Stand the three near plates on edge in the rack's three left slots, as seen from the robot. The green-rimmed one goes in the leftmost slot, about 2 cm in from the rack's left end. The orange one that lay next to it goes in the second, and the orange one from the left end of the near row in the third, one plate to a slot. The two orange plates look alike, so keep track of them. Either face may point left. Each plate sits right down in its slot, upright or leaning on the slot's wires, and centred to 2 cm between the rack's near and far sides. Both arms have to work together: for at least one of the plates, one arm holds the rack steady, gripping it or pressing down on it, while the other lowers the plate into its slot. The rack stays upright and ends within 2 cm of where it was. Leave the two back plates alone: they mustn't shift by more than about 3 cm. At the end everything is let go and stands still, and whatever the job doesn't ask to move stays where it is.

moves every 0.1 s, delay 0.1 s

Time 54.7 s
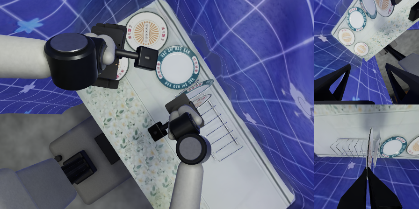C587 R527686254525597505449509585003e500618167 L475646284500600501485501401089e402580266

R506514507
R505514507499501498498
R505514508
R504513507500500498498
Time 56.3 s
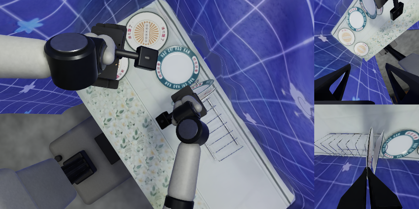C587 R533701261532595505450513586003e499628176 L475646284500600501485501401089e402580266

R501507501
R500508501
R501508501500500499498
R501508500
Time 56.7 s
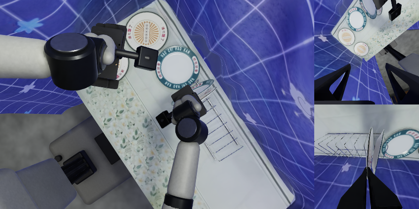C587 R533702261533594505450513586003e499629177 L475646284500600501485501401089e402580266

R501508500
R501508500500500499498
R501508500
R500507500
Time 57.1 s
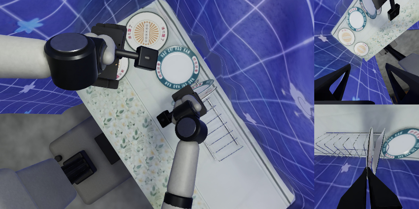C587 R534704262534594505450513586003e499630177 L475646284500600501485501401089e402580266

R499505500
R500504500
R500504499
R500503499
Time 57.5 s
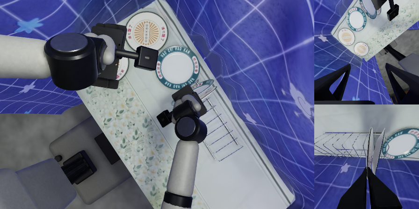C587 R534705262534594506450513586003e499630178 L475646284500600501485501401089e402580266

R500503499
R500503499
R499502499
hold
hold
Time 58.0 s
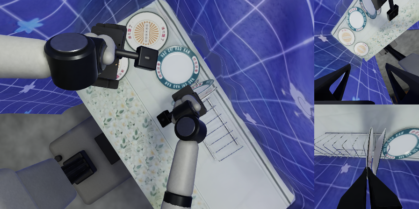C587 R534705262534594505451513586003e499631178 L475646284500600501485501401089e402580266

hold
R500501500500500499516
R500501500500500499516
R499500500500500500513
hold
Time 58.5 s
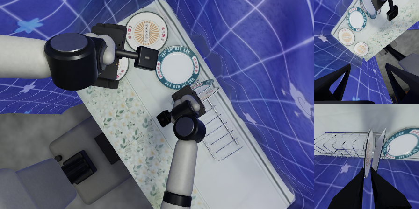C587 R534705262535594505451514586017e499631178 L475646284500600501485501401089e402580266

hold
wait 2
R496497497
R492493495
R490492492
